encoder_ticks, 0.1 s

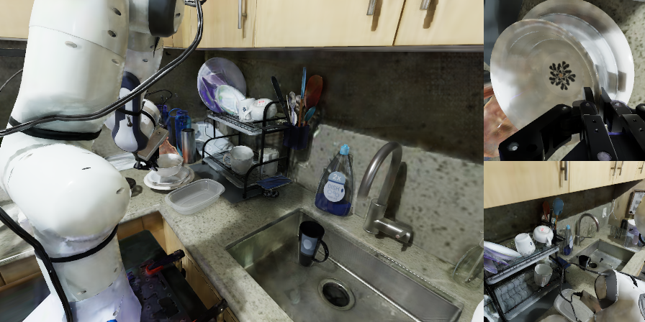R joints 12 21 43 -134 -86 153 16, 324 468 275, 45 20 -87, -81 -32 -49, 6. Camera -11 -401 705, 63 66 -41, 74 -68 3
2188,2285,2535,528,1064,3792,2230,6

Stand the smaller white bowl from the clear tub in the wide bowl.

2199,2298,2533,554,1051,3771,2228,0
